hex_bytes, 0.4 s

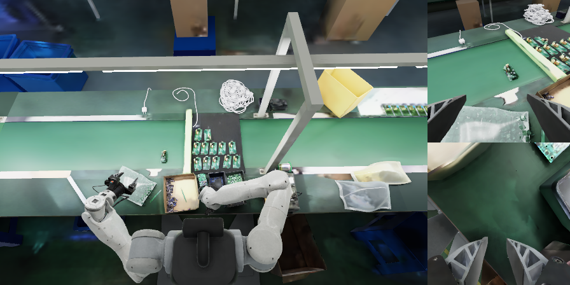R 3 1298 243, 7 100 5, 55 -8 83, 25. L -455 1130 359, 26 59 77, 93 6 -36, 80. Camera 1336, -1 89 45, 100 1 0

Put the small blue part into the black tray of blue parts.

72A8497FD7EB6AF2B5B24800800800800800800000
